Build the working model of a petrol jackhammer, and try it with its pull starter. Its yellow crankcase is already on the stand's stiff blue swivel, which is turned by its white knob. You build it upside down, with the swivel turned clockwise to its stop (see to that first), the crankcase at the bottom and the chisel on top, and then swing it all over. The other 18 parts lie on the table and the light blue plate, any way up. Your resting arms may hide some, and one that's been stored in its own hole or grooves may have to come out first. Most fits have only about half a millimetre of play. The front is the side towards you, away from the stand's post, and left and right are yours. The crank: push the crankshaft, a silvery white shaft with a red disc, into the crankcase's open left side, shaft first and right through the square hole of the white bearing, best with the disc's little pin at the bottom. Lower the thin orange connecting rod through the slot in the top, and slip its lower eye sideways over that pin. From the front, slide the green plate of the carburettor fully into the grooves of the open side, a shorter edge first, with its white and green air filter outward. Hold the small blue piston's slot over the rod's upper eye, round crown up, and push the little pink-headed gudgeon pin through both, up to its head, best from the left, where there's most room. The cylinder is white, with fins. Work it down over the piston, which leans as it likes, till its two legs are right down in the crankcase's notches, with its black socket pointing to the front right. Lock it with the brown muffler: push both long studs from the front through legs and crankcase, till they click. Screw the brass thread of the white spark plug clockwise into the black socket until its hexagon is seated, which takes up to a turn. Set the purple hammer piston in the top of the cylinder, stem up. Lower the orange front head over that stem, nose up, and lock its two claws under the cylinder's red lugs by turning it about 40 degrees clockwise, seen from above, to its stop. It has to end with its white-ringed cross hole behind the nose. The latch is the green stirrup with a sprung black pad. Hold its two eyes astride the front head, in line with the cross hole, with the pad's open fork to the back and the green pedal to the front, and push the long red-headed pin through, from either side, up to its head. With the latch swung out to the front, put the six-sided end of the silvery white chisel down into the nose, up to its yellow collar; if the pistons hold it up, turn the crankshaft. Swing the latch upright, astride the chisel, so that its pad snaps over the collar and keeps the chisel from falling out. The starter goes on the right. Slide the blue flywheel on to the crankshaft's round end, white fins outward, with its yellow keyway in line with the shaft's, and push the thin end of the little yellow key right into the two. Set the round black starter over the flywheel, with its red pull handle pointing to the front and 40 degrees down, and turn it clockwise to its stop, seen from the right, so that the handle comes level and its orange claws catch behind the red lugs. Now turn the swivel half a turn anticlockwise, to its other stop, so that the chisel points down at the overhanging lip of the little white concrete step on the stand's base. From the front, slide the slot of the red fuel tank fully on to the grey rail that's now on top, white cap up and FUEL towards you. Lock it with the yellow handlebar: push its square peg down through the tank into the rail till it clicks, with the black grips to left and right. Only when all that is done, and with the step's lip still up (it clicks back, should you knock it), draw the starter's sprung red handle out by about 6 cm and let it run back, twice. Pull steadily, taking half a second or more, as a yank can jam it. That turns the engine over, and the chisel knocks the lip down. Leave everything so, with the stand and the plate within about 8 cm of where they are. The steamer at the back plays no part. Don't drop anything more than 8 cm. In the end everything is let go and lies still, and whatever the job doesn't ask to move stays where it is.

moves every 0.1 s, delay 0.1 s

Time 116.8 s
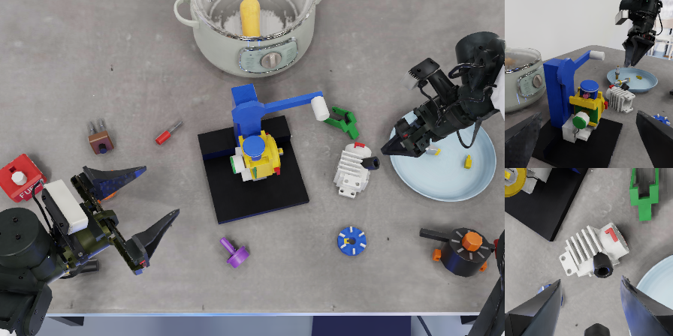C566 R559690344446584499567543560047 L468665316579513560561497421080

R505510498497504505500 L499498502
R499510498498503503500 L500497501
R497510498498502503500 L500498501
R497508498498502503500
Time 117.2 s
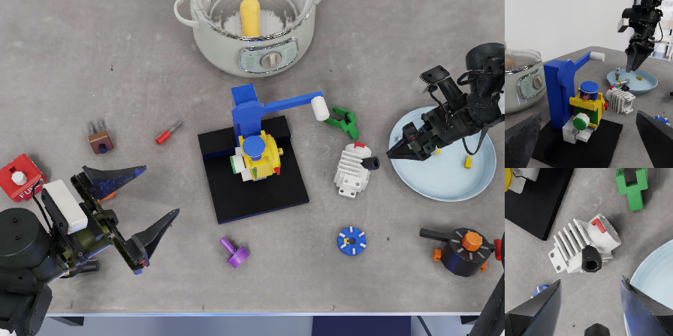C566 R561694344444583499569547556047 L468665316578513561561497421080

R496507498498502503500
R497507498499502502500
R497507498
R497506498499501502500
